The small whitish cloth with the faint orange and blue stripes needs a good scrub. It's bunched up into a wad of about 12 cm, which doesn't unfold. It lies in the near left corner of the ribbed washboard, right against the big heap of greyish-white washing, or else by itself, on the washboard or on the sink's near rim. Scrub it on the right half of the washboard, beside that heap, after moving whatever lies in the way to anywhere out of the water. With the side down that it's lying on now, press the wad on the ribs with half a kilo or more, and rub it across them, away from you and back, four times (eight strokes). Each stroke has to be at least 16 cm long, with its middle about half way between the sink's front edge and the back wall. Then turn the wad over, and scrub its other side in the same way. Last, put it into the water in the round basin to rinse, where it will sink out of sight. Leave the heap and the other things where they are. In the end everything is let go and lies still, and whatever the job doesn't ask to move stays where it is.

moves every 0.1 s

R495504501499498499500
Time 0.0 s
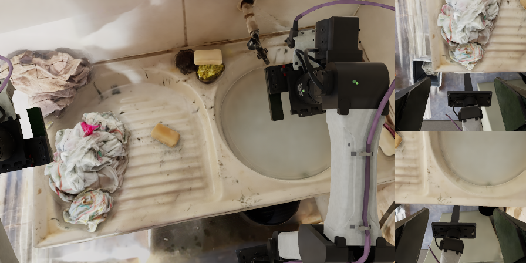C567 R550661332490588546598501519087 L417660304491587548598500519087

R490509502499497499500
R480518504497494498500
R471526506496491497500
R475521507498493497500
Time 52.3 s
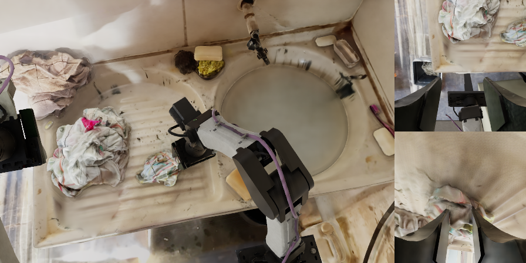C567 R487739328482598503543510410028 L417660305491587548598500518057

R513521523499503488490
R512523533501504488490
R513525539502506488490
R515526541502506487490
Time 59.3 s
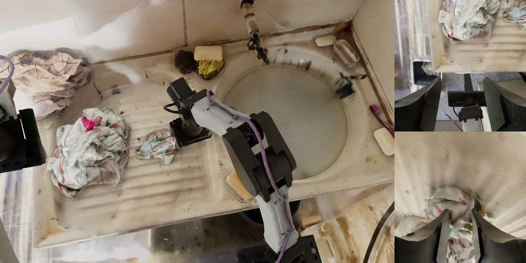C567 R485741343485599507537512408028 L417660305491587548598500518057

R521507444490492493490
R520507448490493493490
R521508450490493492490
R521507450490493492490
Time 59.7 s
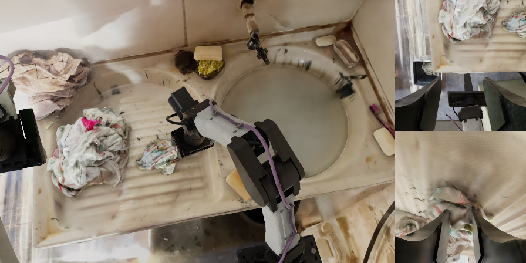C567 R486740335484599506540512409028 L417660305491587548598500518057

R521506451490493492490
R521507455490494493490
R521507457491495493490
R520507459491495492490
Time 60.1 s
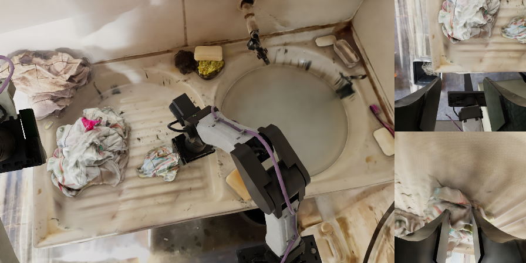C567 R487740331483598505541512410028 L417660305491587548598500518057

R520507459491495492490
R520507460491495492490
R520507461491495492490
R520507464491496492490
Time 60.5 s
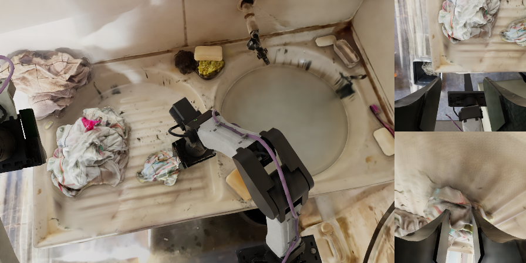C567 R487740328483598505543512410028 L417660305491587548598500518057

R519507467491496492490
R519507468491496492490
R519507469491496491490
R519507469491496491490
R519507469491496491490
R520509467491496491490
R521509467490496491490
R520508467491496491490
R519507469491496491490
R518504471493496491490
R516501473495495491490
R512493479500493492490
R507484486506492492490
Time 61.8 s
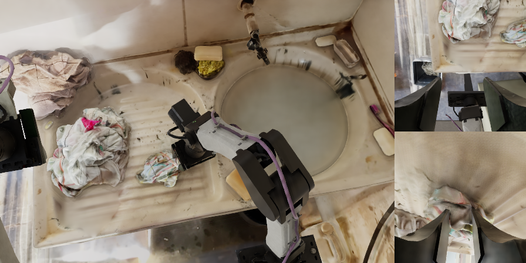C567 R487739326484599505545512411028 L417660305491587548598500518057

R502473496513490492490
R498463506519489493490
R495455516525487495490
R492448524529487497490
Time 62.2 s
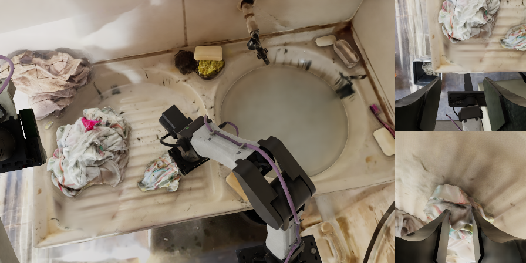C567 R488737324493599513556515419028 L417660305491587548598500518057

R488442529531486498490
R487440531533485499490
R485439532534485499490
R485437533535485500490
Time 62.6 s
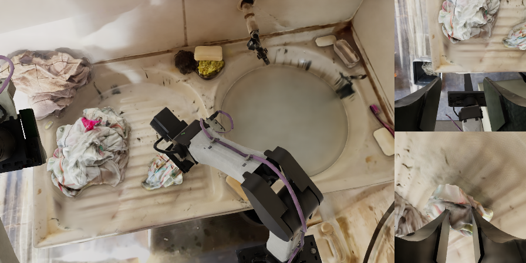C567 R487730327498595531570523433028 L417660305491587548598500518057

R483437535535485500490
R481437537536485502490
R479441539536485502490
R477443540537485503490
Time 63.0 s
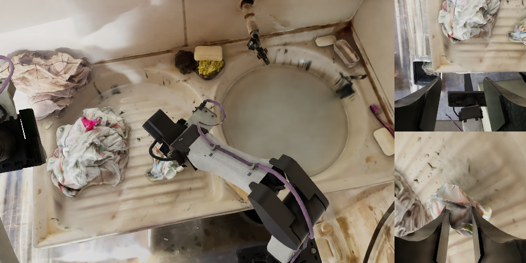C567 R486724332498588548581529450028 L417660305491587548598500518057

R477448539537485503490
R477451539537485503490
R475449541537485504490
R473445543538486505490
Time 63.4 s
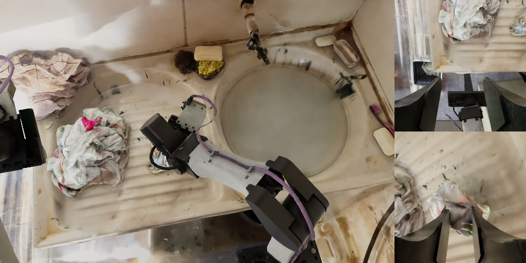C567 R483723339493575566592530475028 L417660305491587548598500518057

R471443543538486506490
R471444542538486506490
R471445541538485505490
R471447540537486505490
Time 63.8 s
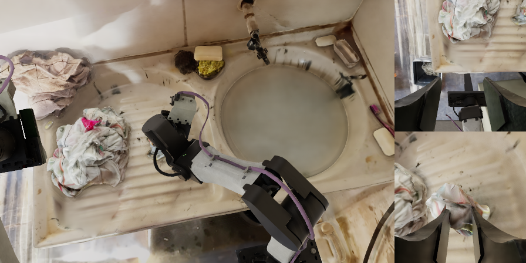C567 R479720346483559579596529500028 L417660305491587548598500518057

R472451540537486505490
R473451540537486505490
R473451539537485506490
R473449540537485507490
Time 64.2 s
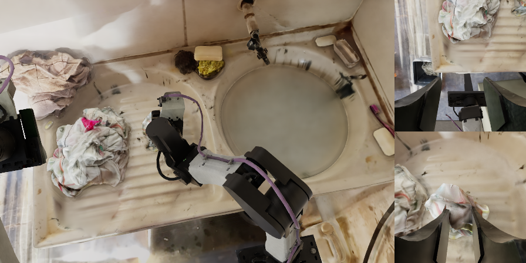C567 R474723354473543586596518522028 L417660305491587548598500518057

R472448539538484508490
R472447537538483509490
R472446535538483509490
R474447533538482508490
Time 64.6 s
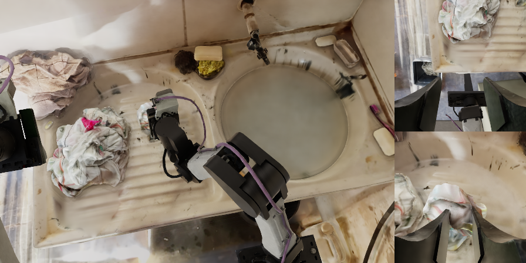C567 R470725363459526588591507540028 L417660305491587548598500518057

R477449526535483507490
R480450521534484506490
R487453506529487506490
R495459494524490506490
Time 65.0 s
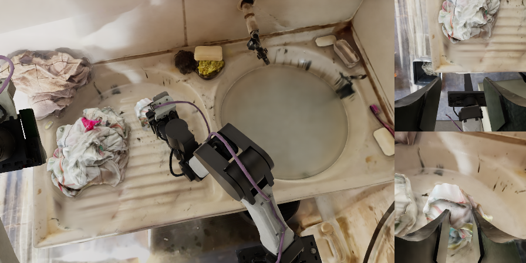C567 R467726366448512584585496553027 L417660305491587548598500518057

R504467481517493506490
R510476473512495505490
R510480475509497504490
R511488474505498502490
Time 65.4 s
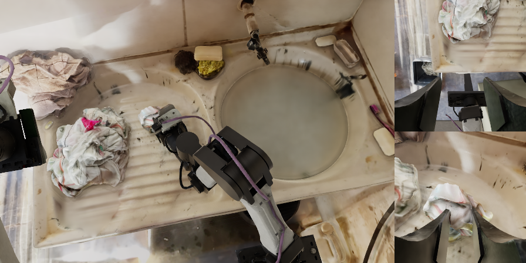C567 R471727359444507583582493556027 L417660305491587548598500518057

R512497472501499500490
R510496475500499500490
R511497474498500500490
R514505469495500497490
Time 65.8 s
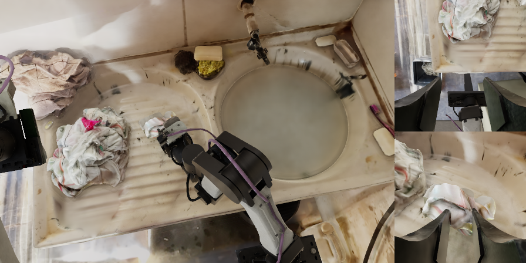C567 R475729351443509582581492557027 L417660305491587548598500518057

R512505473495500497490
R513501471495501498490
R514494468496501499490
R513492470496500500490
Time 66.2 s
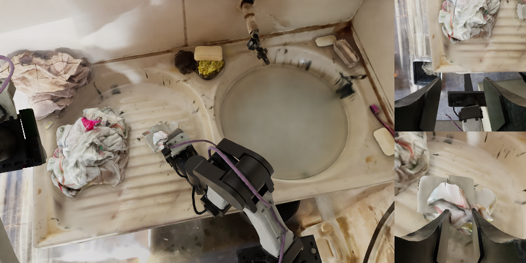C567 R479732342444516581581490558027 L417660305491587548598500518057

R516492467495500500535
R518491466495501501535
R515488470496501502526
R509464477501504508500
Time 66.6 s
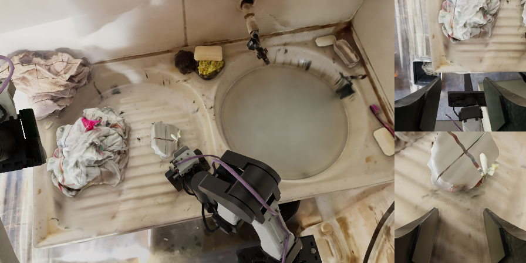C567 R487739328445531577578487561061 L417660305491587548598500518057

R509457478501506510500
R508452481498509509500
R505451488495512508500
R503454499489517505500
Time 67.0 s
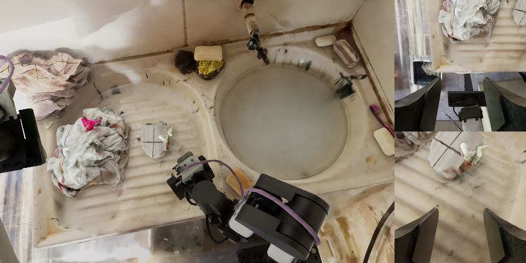C567 R489729321448533578581491558061 L417660305491587548598500518057

R503461503484520502500
R500468508482522500500
R501475506481523499500
R501485506481524499500
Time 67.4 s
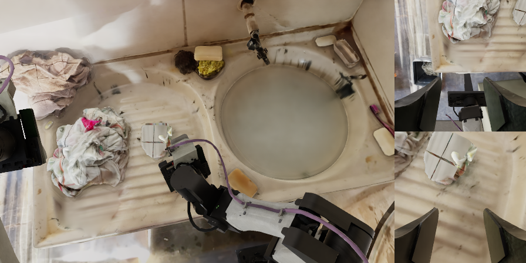C567 R488722323463549579590497543061 L417660305491587548598500518057

R499485508483526502500
R495487511485527504500
R493489512487528505500
R491487514488529506500
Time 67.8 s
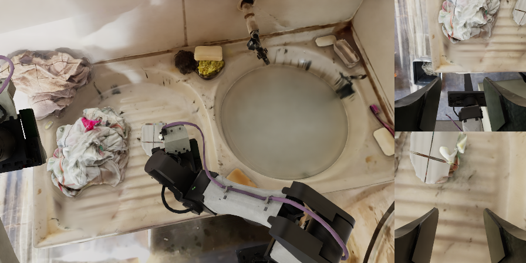C567 R486723325483566573597500523061 L417660305491587548598500518057

R490484515489529507500
R489482516490529507500
R492483517490530506500
R493484517490530505500
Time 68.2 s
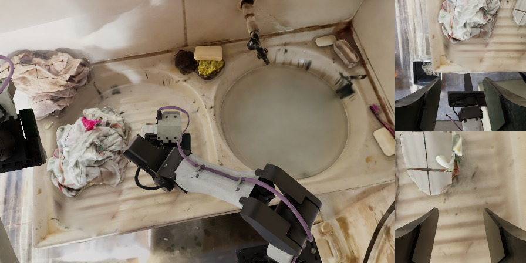C567 R481724329501576565600501498061 L417660305491587548598500518057

R493485515490529505500
R493485513490528505500
R493486510490525505500
R495486508492521504500
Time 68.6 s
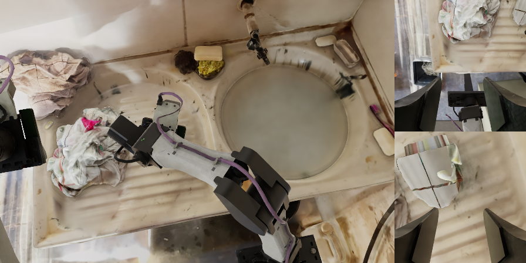C567 R478724333515583553597500474061 L417660305491587548598500518057

R496486505493519504500
R496486505494517504500
R494485506495516504500
R495485507496515504500
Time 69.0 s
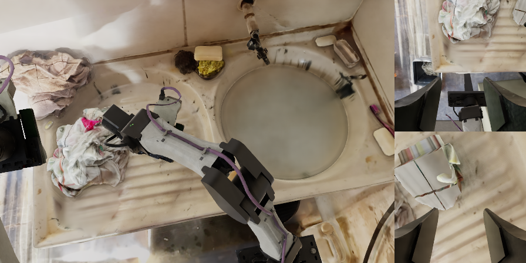C567 R476725334522587543592496461061 L417660305491587548598500518057

R496485507496513504500
R498485505498510504500
R499485504500507504500
R498485503502505504500
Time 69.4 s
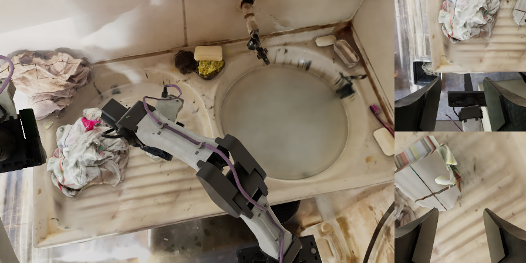C567 R477725334525589537589494454061 L417660305491587548598500518057

R496484505503504504500
R495484506504503505500
R495484506504503505500
R496486506504503504500
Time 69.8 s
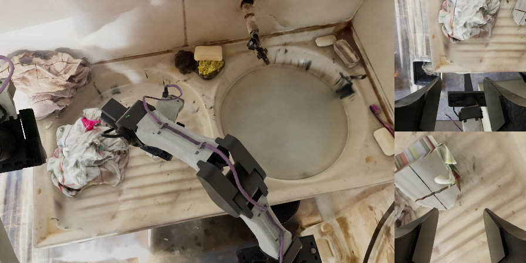C567 R476724335525589537588495453061 L417660305491587548598500518057

R496486505503502504500
R497488504503501503500
R500491503
R501493501
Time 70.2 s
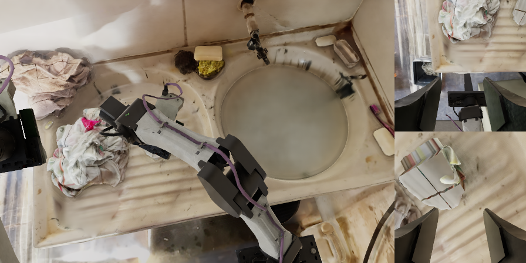C567 R476723335524589538587497451061 L417660305491587548598500518057

R501493501
R501493501
R501494501
R501497501
hold
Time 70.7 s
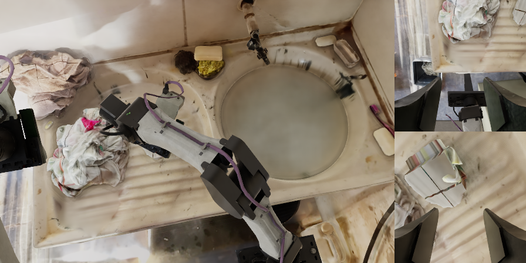C567 R475721336523589539587499451061 L417660305491587548598500518057

R502502500
R501502500
R501502500
R501502500
R501502500
R501502500
R501502499
R501502499
R501502499
R506499500 L503503501500502501500
R512495500 L505505503500504502500
R524487501 L510512506500508505500
